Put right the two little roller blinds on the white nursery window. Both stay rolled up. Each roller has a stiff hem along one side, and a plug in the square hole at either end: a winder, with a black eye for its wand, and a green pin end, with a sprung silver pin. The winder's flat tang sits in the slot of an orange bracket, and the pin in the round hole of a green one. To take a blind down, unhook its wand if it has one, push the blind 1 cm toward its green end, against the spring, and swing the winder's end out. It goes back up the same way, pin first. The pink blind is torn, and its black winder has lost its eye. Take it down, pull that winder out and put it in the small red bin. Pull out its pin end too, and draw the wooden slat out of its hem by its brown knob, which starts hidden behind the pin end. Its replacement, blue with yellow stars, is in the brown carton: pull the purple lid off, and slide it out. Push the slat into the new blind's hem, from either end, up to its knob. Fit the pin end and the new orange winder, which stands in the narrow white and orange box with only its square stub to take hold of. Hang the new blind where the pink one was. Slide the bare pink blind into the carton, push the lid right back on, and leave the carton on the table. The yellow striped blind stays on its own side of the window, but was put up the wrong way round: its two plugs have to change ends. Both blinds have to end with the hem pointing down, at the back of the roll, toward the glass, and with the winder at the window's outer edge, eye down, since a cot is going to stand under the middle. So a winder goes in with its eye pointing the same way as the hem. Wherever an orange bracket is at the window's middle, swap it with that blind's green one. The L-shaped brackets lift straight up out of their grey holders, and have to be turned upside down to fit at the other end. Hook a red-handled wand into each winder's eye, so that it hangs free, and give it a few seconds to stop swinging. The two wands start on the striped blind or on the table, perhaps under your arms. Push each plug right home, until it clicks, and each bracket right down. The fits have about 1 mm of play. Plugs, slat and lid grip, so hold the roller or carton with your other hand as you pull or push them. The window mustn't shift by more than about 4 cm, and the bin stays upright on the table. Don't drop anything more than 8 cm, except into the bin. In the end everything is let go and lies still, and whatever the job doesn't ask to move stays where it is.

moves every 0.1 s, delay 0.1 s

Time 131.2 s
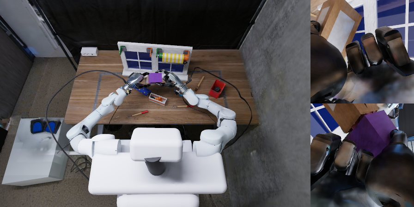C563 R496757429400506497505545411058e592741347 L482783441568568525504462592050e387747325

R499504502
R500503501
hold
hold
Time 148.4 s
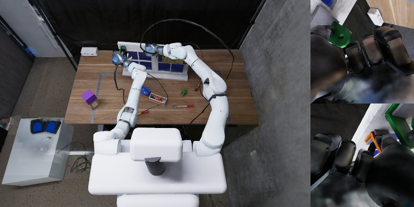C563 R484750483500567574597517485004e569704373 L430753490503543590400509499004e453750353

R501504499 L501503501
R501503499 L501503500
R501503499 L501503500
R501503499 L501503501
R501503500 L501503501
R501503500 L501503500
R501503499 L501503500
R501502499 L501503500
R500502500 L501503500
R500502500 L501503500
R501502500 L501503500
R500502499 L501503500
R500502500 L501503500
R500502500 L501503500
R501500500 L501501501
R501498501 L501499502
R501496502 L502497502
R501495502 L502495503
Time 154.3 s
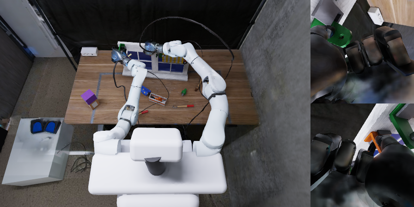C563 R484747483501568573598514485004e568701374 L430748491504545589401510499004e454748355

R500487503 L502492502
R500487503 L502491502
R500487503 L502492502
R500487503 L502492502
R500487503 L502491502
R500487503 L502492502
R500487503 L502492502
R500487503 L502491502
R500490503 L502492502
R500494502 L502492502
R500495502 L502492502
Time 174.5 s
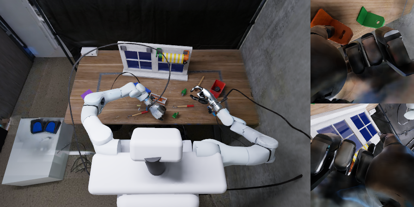C563 R553769408405525520482512402019e623719302 L504821388537589526576487436004e408725364

L502467501
L505464502
R493503498500496499500 L489463504499498498497
R486506495500492497500e497515496 L473463505498496496497e471473490
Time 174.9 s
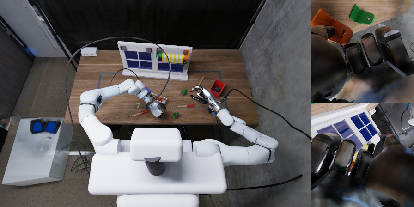C563 R553769408405525520482512402019e623719302 L503812388536590526576488436004e405721364

R476510490501486493500e495521499 L476456514499490489497e463477481
R470514487501481489500 L486451519499485484497
R472513489502481489500 L503450522497483481497
R476511491502482489500 L519449526497484478497
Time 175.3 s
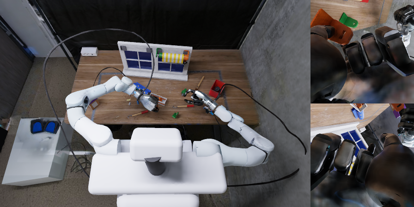C563 R543776402406535500504511401019e622727302 L494796393544585528582475448004e391713357

R480514490501483489500 L522454534498482479497
R484513491501485489500e491517512 L516460543498480482497
R488513492501486490500e491516511 L507463549497478484497
R491512494501487490500 L502465552496477484497
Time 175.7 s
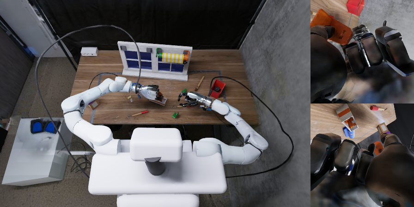C563 R533783396418551475533508406019e618734308 L502776409558571540581447476004e386716351

R495511496502488490500 L492470553495476485497
R496513495502489490500 L484474553494476485497
R498514496501489490500 L475480552493476486497
R499513496501490491500 L470484550493477488497
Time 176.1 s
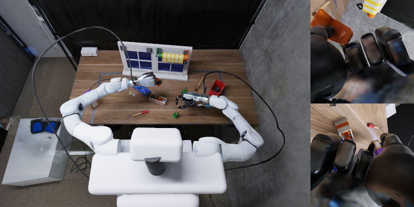C563 R531789394431563463549503413019e615737314 L498765430556563554571430509004e384720347

R500512498501491491500 L465491546492477489497
R501513498501492491500 L462494544492477489497e496513488
R502512499501493493500 L460502539490478489497e497514488
R503512499500493493500 L459505537490479489497
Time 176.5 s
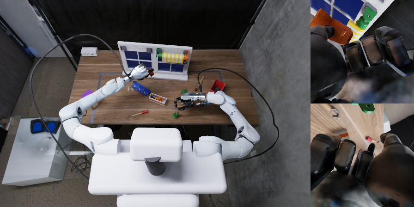C563 R532795392445571456560496420019e613738320 L484763449547563562551423539004e383723343

R504513500500494493500 L459512533489479491497
R503512500501495494500 L462517528488480491497
R503513499501496495500 L469522521487482491497
R502513499500496496500 L475525517487483491497
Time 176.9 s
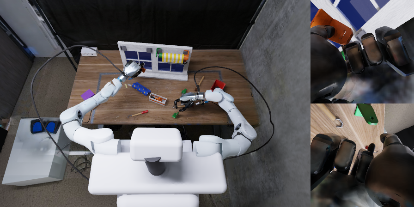C563 R533800392455575452565491425019e610739324 L468770462537569563525428564004e383728340

R502513499500497497500 L483527512487485492497
R501513499 L488526507487487492497
R501517499 L494515504492492494497
R500521499 L498506502496496497498
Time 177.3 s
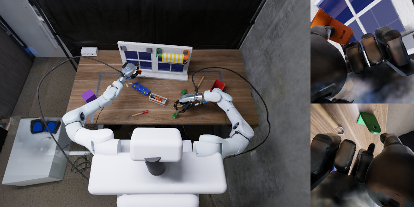C563 R534806392459577451567488427019e608741326 L461782466532576556503440580004e384731340

R500514499 L499499502
R500504500 L500497502
L501496502
L500496502
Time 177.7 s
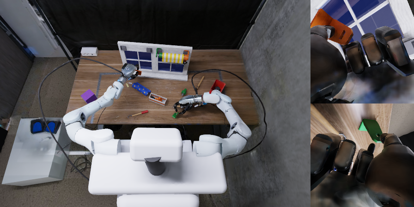C563 R534810392460577450567488427019e606743327 L461783466532578554501442582004e385732340

L500496502
L500496502
L500497501
L500497501
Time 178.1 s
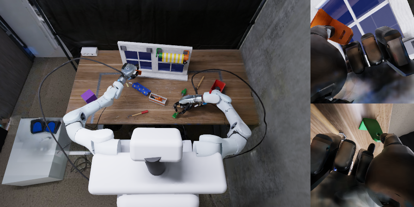C563 R534810392459577451567488427019e606743327 L460783466532577555500442582004e385732340

L500498500
hold
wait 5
R500507499500499499500
R500514499
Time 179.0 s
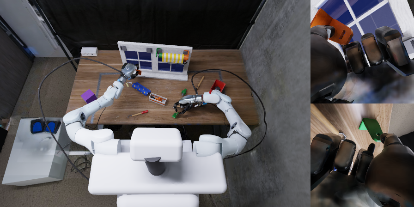C563 R534810392460577451567488427019e606743327 L460782466532577555500442582004e385732340

R499518499
R500518500
R500515500
R501512501
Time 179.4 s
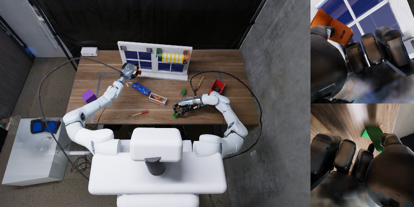C563 R533817391461577450568488428019e603746329 L460782466532577555500442582004e385732340

R501508501
R501506500
R498503499500500500487
R496502498500500500487
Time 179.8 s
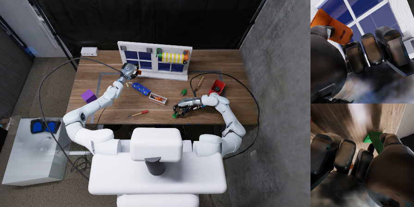C563 R534820391461577450568488427016e601747330 L460782466532577555500442582004e385732340

R497501498500500500489
R499501498
R501502498
R501502499
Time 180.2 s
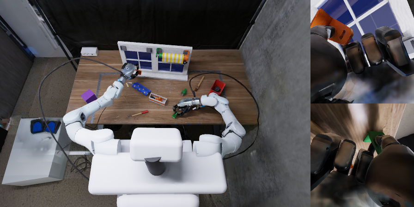C563 R532820391460577451568488428004e602747330 L460782466532577555500442582004e385732340

R502502499
R502502499
R502502499
R502502499
R501502499
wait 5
R501488500
R501475500
R498465501
R494460503501499503498
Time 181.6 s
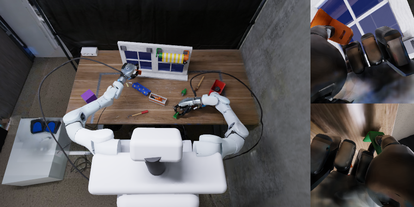C563 R534816390462578449567485427004e605745328 L460782466532577555500442582004e385732340

R494466502 L503489506502499498498
R495471502 L506478512504498496498
R493473503503499501498 L510466517507497494498
R492475502504498500498 L510461519508497493498
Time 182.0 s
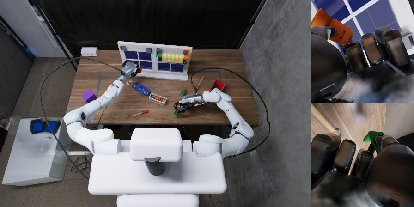C563 R534806390462577449568486428004e609741326 L462777469534574558496439579004e386732341

R489477502505497500498 L510457519508496492498
R488478504506497500498 L509455520508495491498
R486479507508496499498 L510451519508495490498
R485479510509495499498 L510448518509495489498
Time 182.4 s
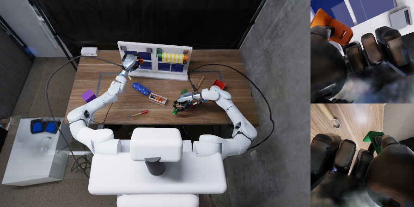C563 R531800390467582453570487430004e611738325 L465760477538562568483432572004e390734345

R483479515511495499498 L506444517509493488498
R481480518512495498498 L505444516509492487498
R478479524515494497498 L500441514509490484498
R476478530518493497498 L496441513508489483498
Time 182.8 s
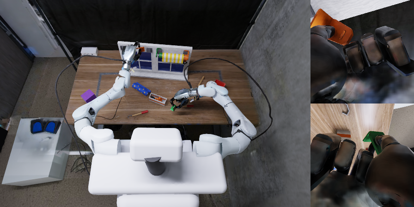C563 R526796396475590463574493433004e610737329 L467738484540546579463429560004e396736349

R471474540522492496498 L484444511507487481498
R469472546524492495498 L476445509507485478498e530516509
R466466549525491496498 L468458506504484478498e531518506
R467464550525491495498 L462470504502484478498
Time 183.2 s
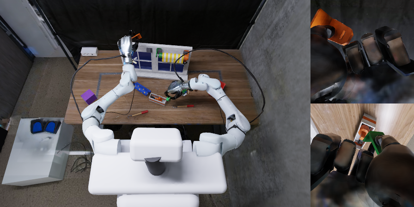C563 R517789413488599490580504440004e604738337 L460716488534527590434439543004e406741353

R468461549524492495498 L457484502499484480498
R469461547523493496498 L458493500498485481498
R469459545522493496498 L459504497496486482498
R469458542521493496498 L461511497495486483498
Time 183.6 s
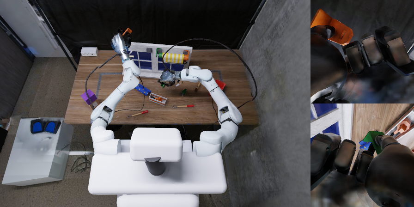C563 R507777434497597523586514451004e595736349 L444710488520521596412462527004e418747355

R469455541521493496498 L464519496494487484498e536515497
R470455539520494495498 L467525495494488484498e538515496
R470454538520494495498 L471537494492488483498
R469454537519493495498 L473538494491488485498
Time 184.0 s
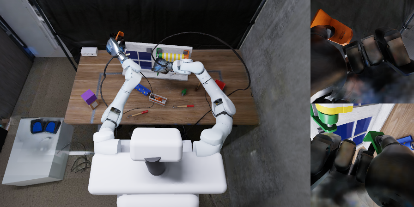C563 R497761452503586551591519462004e586730359 L431718486508526596402485512004e431751354

R470456538518493495498 L483540495490490486498
R470456539518494494498 L489542495489491487498e539499500
R477467544515494493498 L508540503489493489498e546491504
R481477548512493492498 L523541511489495490498
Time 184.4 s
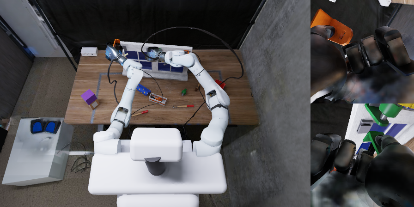C563 R487745469505569572595519475004e577720367 L425733484500539592400504498004e444751355

R493489537506496495498 L517523515494498495498
R498495521 L505507517
R499498508 L499501510e508491505
R496497500 L502501504e508495501
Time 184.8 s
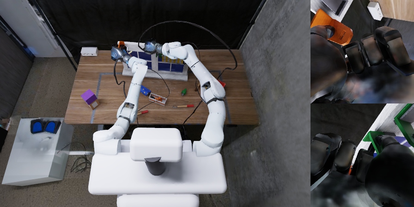C563 R485742483506563577597515480004e569711372 L430741489499545589401509495004e453745358

R495495498 L503502501
R495495498
R495495498 L502501501
R495495497
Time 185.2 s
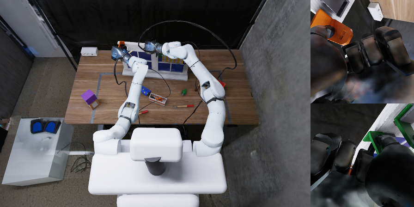C563 R485742483506563577597515480004e569711372 L431741490500545589401510495004e455744358

R496496498
R497498498
R498499498
hold
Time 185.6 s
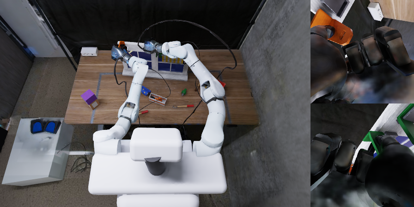C563 R484741483505563577597515481004e569710372 L431741490500545589401510495004e455744358

hold
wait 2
R500501500500498500498 L499502500500501502498
R500502500501496500498 L499505500501502504498
R503502502 L499505500501501503498
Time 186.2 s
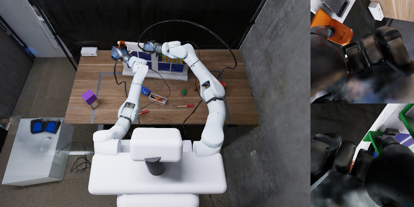C563 R483741482503563578597516483004e569710372 L431741490500545589400508496004e455745358

R502501502 L501502499
hold
hold
hold
hold
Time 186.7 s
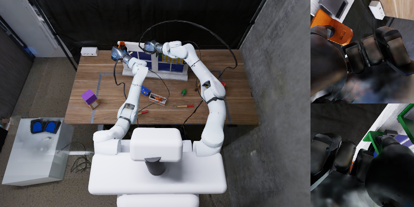C563 R484741483502563578598516484004e569710372 L430742490500544590400507497004e454746357

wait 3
R500501500 L500501500
R500501501 L500502501
R500502501499499500498 L500503501
R500502501 L500503501
R501504500 L500504501
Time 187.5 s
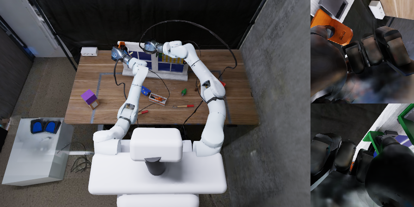C563 R484741483502563578598516485004e569709372 L431742490500544590400506497004e454746357

R500506499 L500506500e507501497
R500507499 L499508500e507502496
R500508499 L500511500
R500506499 L499507500
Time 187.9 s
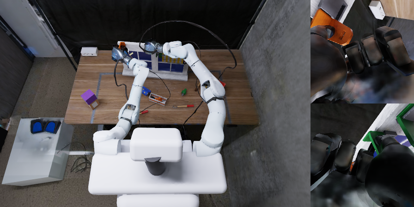C563 R484743483502563578598516485004e569710372 L431744490500544590400506497004e456746356

R501505499 L500505500
R501503499 L500505500
R501503499 L500505500
R501503499 L500505500
R501503499 L500505500
R500503499 L500505500
R500503499 L500504500
R500503499 L500504500
R500502499 L500504500
R500502499 L500504500
R500502500 L500504500
